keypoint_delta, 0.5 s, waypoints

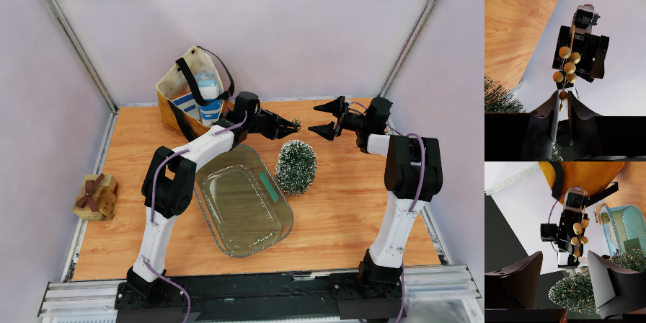R 223 672 607, -94 2 35, -11 93 -35, 67. L 153 678 575, 88 36 31, 15 -83 54, 12. Camera 872, -1 83 55, 100 2 0

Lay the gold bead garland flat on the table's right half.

R500500500499505498500497501 L502501499497511493501491506
